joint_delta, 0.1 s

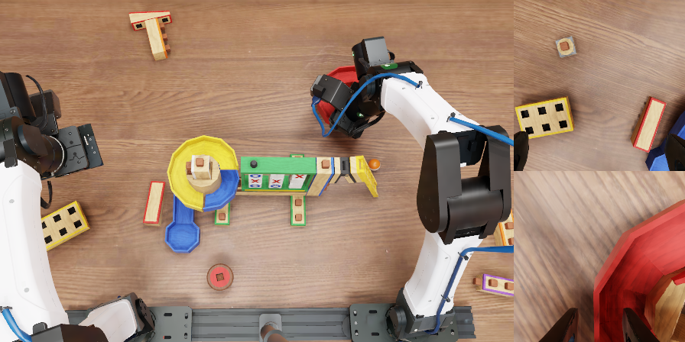R joints 9 120 84 -44 -11 -51, 418 -154 45, 13 22 -97, 87 -49 1, 29. L joints 19 78 74 -68 1 2, 274 345 221, 30 9 -95, 30 -95 1, 85. Camera 26 42 910, 31 -2 -95, -1 -100 2

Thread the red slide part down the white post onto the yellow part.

R503504498502500501499 L500500500500500500501
